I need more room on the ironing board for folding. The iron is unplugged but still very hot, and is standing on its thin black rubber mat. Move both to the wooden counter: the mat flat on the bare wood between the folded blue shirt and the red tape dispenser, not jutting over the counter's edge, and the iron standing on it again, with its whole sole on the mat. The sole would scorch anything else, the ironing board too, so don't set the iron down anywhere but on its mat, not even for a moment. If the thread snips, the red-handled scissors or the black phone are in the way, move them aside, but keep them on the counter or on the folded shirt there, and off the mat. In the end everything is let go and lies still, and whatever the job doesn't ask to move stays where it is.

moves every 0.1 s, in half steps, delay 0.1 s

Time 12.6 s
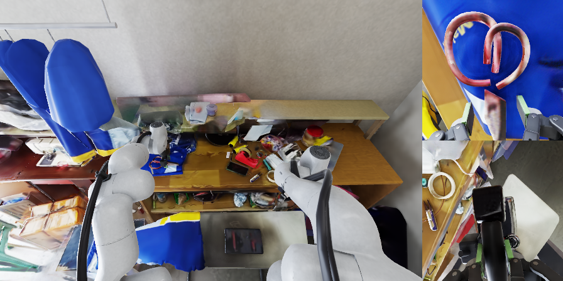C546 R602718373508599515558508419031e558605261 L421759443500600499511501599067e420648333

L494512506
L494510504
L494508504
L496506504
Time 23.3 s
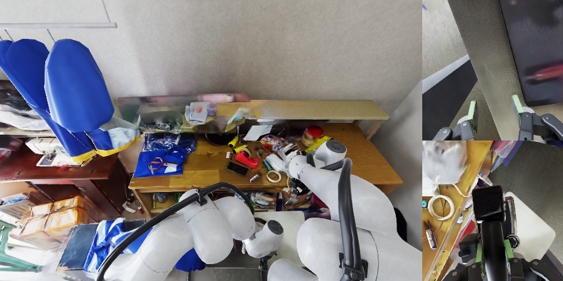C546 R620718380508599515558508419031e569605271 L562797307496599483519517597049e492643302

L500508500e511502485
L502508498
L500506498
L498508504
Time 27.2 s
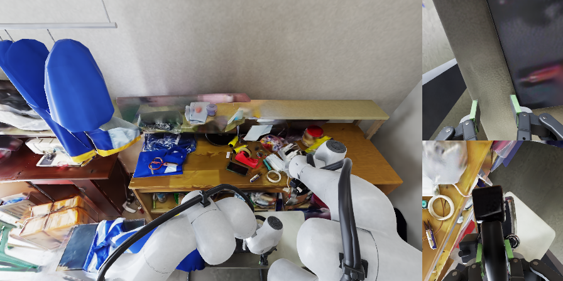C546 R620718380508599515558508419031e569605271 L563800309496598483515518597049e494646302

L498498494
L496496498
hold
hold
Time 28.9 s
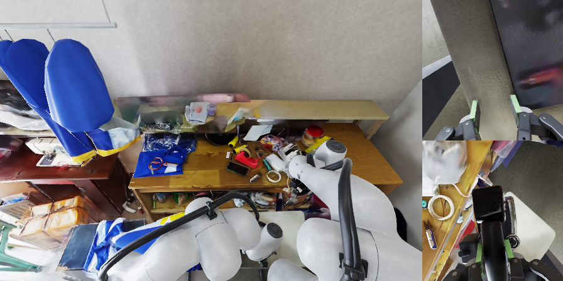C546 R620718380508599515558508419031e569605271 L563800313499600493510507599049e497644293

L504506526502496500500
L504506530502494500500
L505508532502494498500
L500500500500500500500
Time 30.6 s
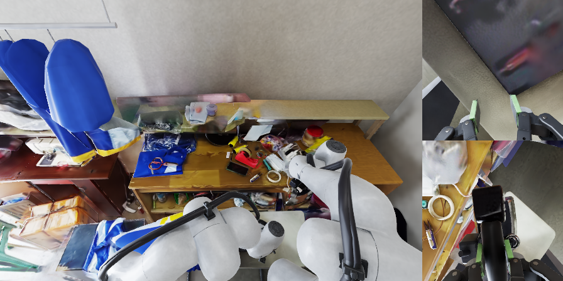C546 R620718380508599515558508419031e569605271 L566796317502600498549501587050e496642293

L506500502504536496500
L504500504504536496500
L504502502504538496500
L504502502504538496500
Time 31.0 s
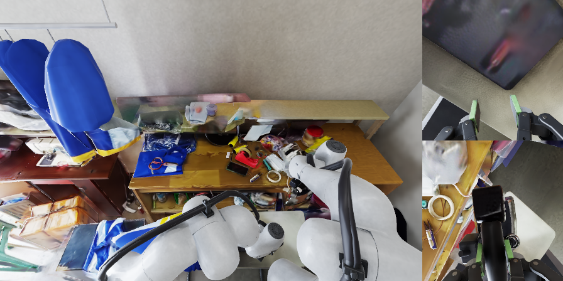C546 R620718380508599515558508419031e569605271 L567796317504600500571497570050e495642295

L506502502504538496500
L506500502504538496500
L506500504504538496500
L506502504504538496500
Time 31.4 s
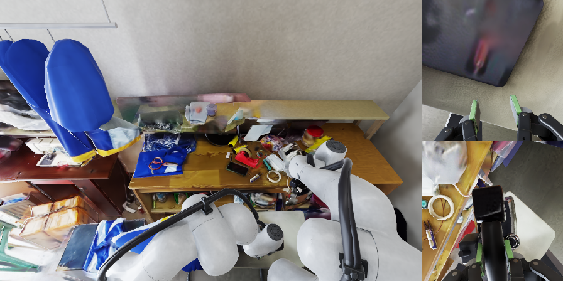C546 R620718380508599515558508419031e569605271 L568796318507600502588493546050e495643297

L506502502504536496500
L506502502504534496500
L504504502502534496500
L502512502500520498500
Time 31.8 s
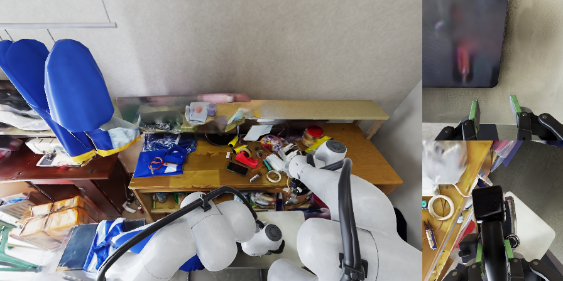C546 R620718380508599515558508419031e569605271 L569796318510599502597490521050e494644299

L502518500500506498500e510512499
L504518498e513512491
L504512498502502500500
L500508502
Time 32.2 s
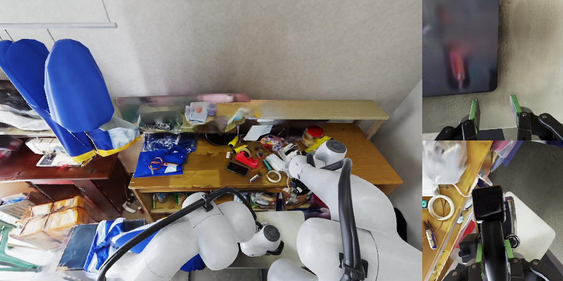C546 R620718380508599515558508419031e569605271 L569799318511599502598489518050e495646299

L500506504
L500508500
L502506500
L502508502
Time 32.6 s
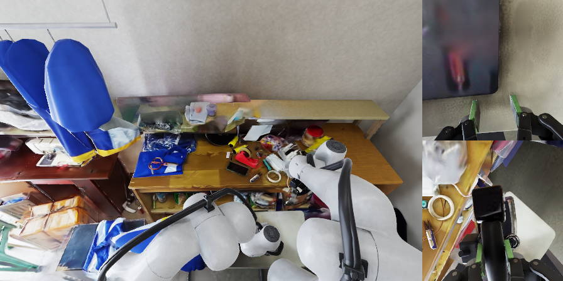C546 R620718380508599515558508419031e569605271 L569801318510599502598489517050e496647299

L502508500
L502508500
L502508500
L502508500
L502508500
L502508500
L502508500
L502508500
L502508500
L502508500
L502508500
L502508500
L502508500
L502508500
L502504500
L502500500
L500500504
L499500510
L499500514
L499500512
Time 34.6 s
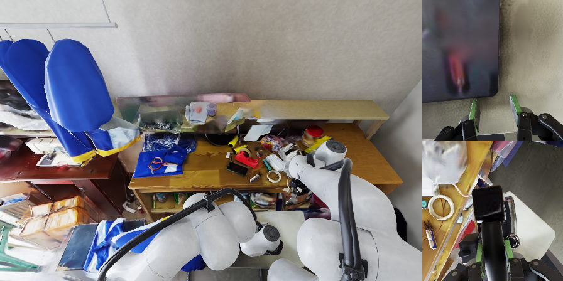C546 R620718380508599515558508419031e569605271 L569801320511599503598489517050e496647300

L501502510498498500500
L501502512498496500500
L501502518500494500500
L502502522500494500500
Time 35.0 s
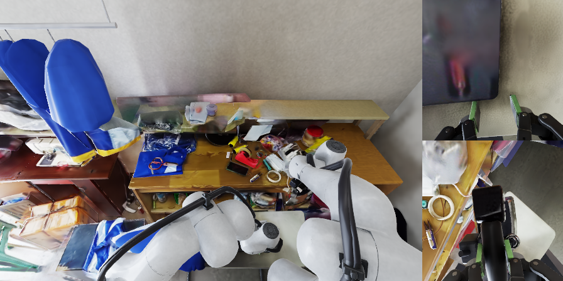C546 R620718380508599515558508419031e569605271 L569800322511599502597489521050e495647301

L502504524500492500500
L502504528502492500500
L500500500500500500500
L500500500500500500500
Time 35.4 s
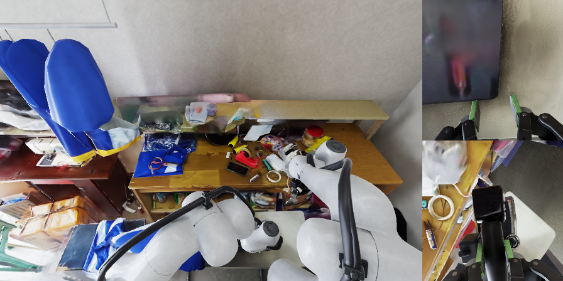C546 R620718380508599515558508419031e569605271 L569800323511599502597489523050e495647301

hold
hold
hold
hold
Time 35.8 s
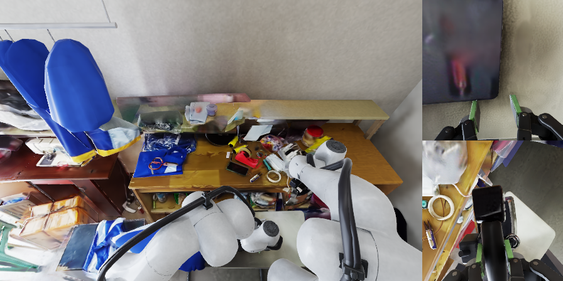C546 R620718380508599515558508419031e569605271 L569800323510599502597489524050e494646301

L496480496498496500500
L491458493496494502500
L477458492493486507500
L465476495487478509500
L457496495485472509500
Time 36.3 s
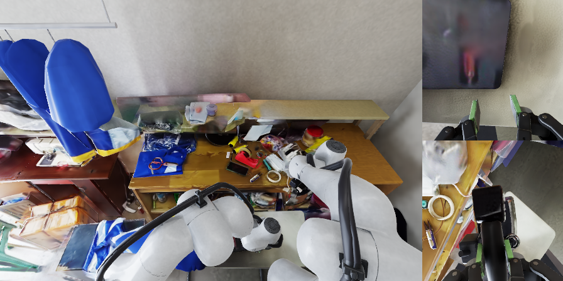C546 R620718380508599515558508419031e569605271 L565793322507600498594494535050e490641302

L456498496483470509500
L455492494483470511500
L457492493483470511500
L456494498483470511500
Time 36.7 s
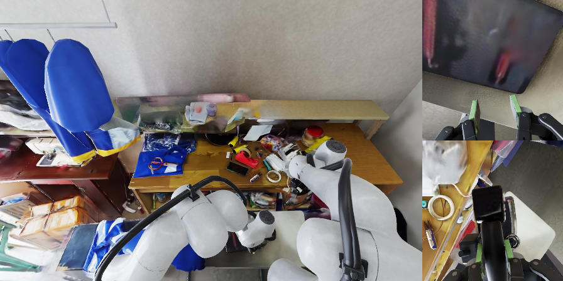C546 R620718380508599515558508419031e569605271 L556793321501599487583507555050e486640306

L457494495483470511500
L457494493483470511500
L457492493483470511500
L457492493483470509500
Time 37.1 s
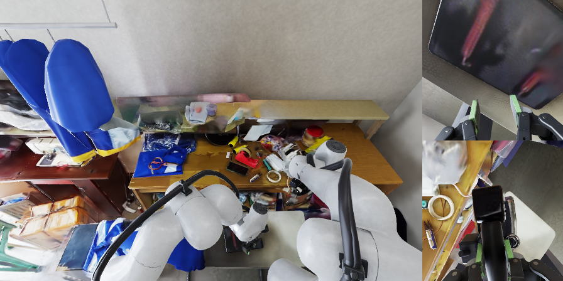C546 R620718380508599515558508419031e569605271 L547793320497597474567521571050e482638309

L458494497483470509500
L456494496483470509500
L457494495483470511500
L457492493483470511500
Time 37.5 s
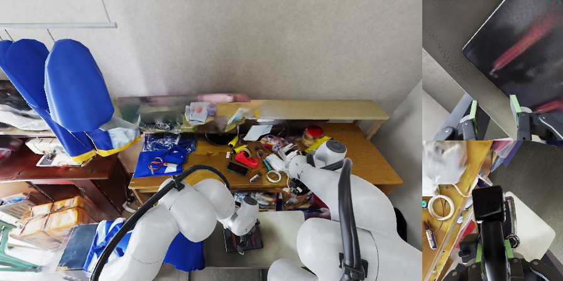C546 R620718380508599515558508419031e569605271 L537792320497592462547535581050e477638313

L459492495483470511500
L457492495483470509500
L457492495483470509500
L457492495483470509500e481494508
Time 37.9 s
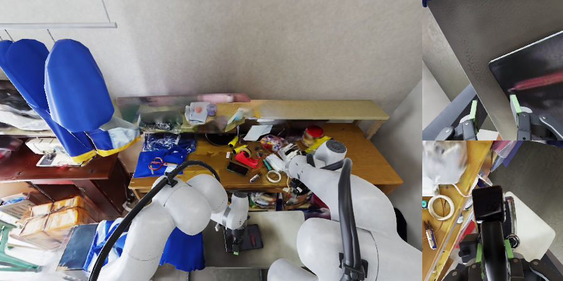C546 R620718380508599515558508419031e569605271 L528792319500587450524549584050e472637316

L459492495485470511500e483494507
L459494495485470511500
L457494495483470511500
L460498499485474507500
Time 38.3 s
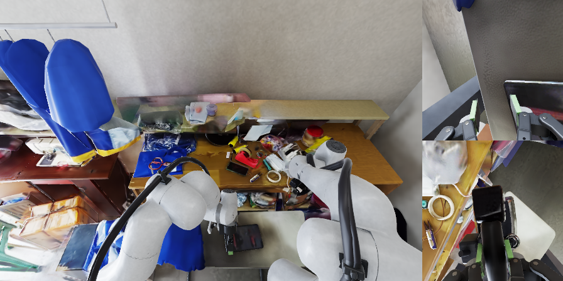C546 R620718380508599515558508419031e569605271 L519791319506580440500560580050e468637318

L466504499489480507500
L484504495492488505500
L490510497
L492514501
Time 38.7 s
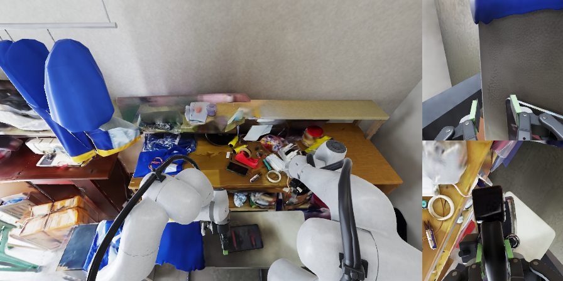C546 R620718380508599515558508419031e569605271 L515792318509577437490564576050e465638321

L490518501
L492514501
L496506500
L498506500
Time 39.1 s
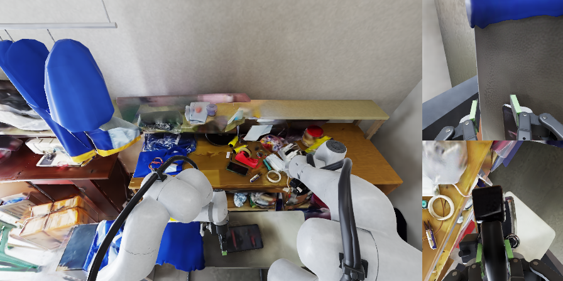C546 R620718380508599515558508419031e569605271 L513794318509577437490564576050e465639322

L500508500
L500510500
L500510502
L500508502
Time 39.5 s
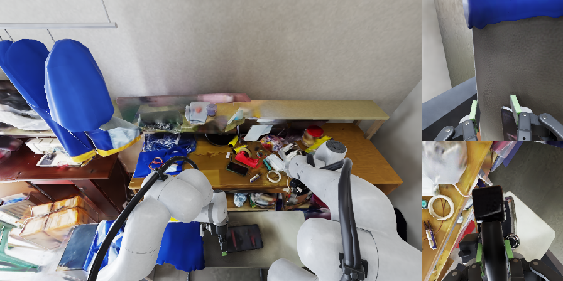C546 R620718380508599515558508419031e569605271 L513796318509577437490564576050e465640323

L500508502
L500508500
L500508500
L500508500
L500508500
L500508500
L500508500
L500508500
L500508500
L500508500
L500508500
L500508500
L500508500
L500508500
L500504500
L500500500
L502500500
L506500500
L514500499500498500500
L520500498
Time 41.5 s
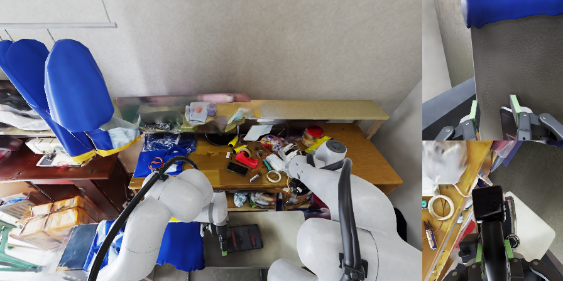C546 R620718380508599515558508419031e569605271 L514796318509577437490564576049e466641323

L524502496500494500500
L526502494500492500500
L527502492500490500500
L527500490500490500500
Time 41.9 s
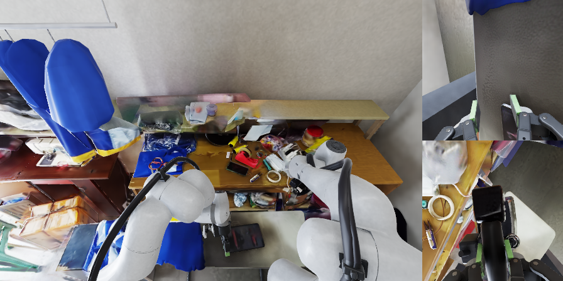C546 R620718380508599515558508419031e569605271 L518796317513577437485564575049e466641323

L527500492500490500500
L527500492500490500500
L528502494500490500500
L528502494502490500500
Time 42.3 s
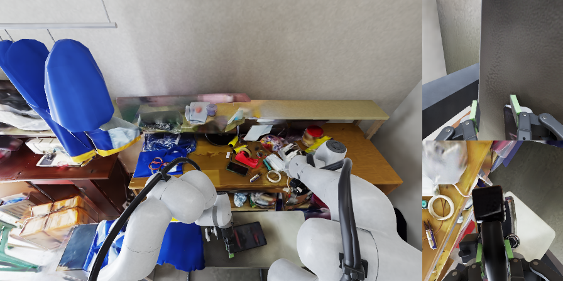C546 R620718380508599515558508419031e569605271 L523796315517577438480564574049e467642323

L528502494502490498500
L528500494500490498500
L528500496500490500500
L528500498500490500500
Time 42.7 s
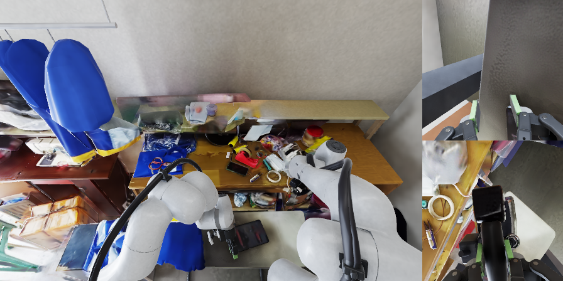C546 R620718380508599515558508419031e569605271 L529796314522577440474564572049e468642323

L528500498500490500500
L528502498500490500500
L532502497500490498500
L500500500500500500500
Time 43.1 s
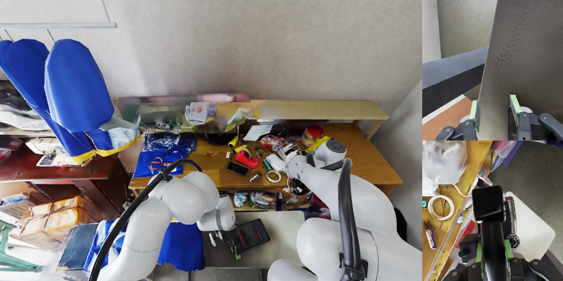C546 R620718380508599515558508419031e569605271 L531795314525577441470564570049e468642323

L500500500500500500500
L492500503
L504496500
L504496498
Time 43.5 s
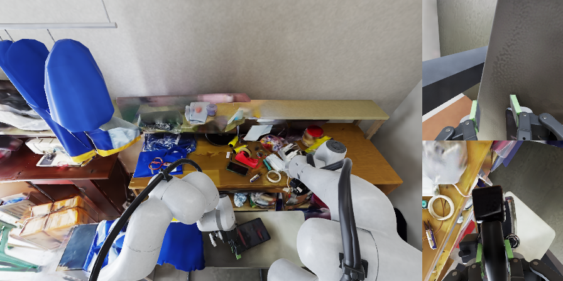C546 R620718380508599515558508419031e569605271 L531796314525577441470564570049e468642323

hold
hold
L498500506
L497500514500502498500
L501502516
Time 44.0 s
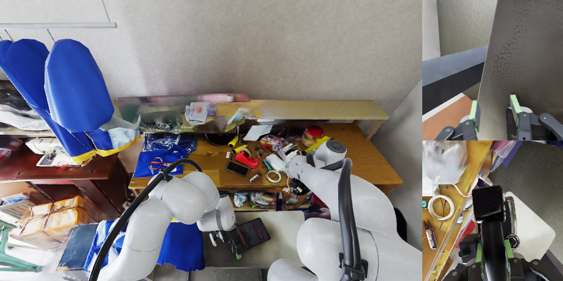C546 R620718380508599515558508419031e569605271 L531796316525577441471564571049e468642323

L507502511
L516504503500496500500
L522502500502492500500
L530504500502492500500
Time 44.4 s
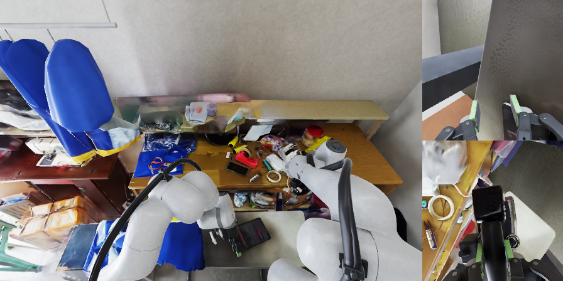C546 R620718380508599515558508419031e569605271 L533795317526576441469565570049e468643323

L530506498502492500500
L530506498500490500500
L500500500500500500500
L500500500500500500500
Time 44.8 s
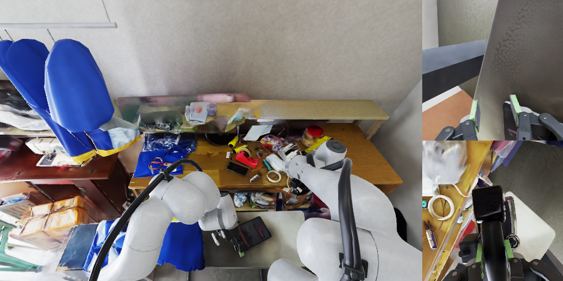C546 R620718380508599515558508419031e569605271 L534795317527577442467564569049e468643323

L498502502
L494502500
L494502500
hold
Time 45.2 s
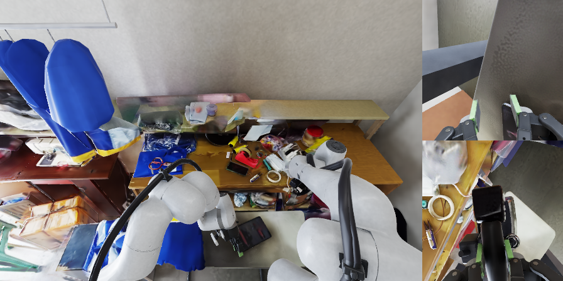C546 R620718380508599515558508419031e569605271 L534795317528576442465564568049e468642323

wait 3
L492500501502502500500
L486500499502504498500
L482500497
L488500499500502500500
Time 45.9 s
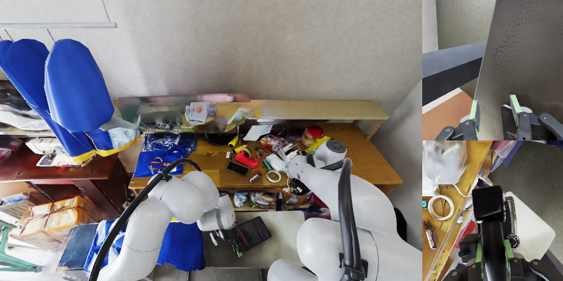C546 R620718380508599515558508419031e569605271 L532795317528577442467564569049e468642323

L496504500
L498508500502502500500
L498512500
L498514500
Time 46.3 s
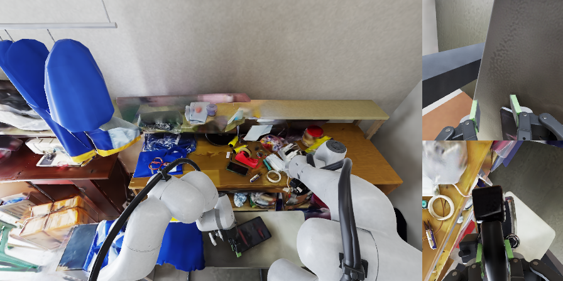C546 R620718380508599515558508419031e569605271 L531796317527577443468564570049e467642323

L500508500
L500508500
L500508500
L500508500
L500508500
L500508500
L500508500
L500508500
L500508500
L500508500
L500508500
L500508500
L500508500
L500504500
L500502500
L502502502
L504502504
L514502505
L521502506498498500500
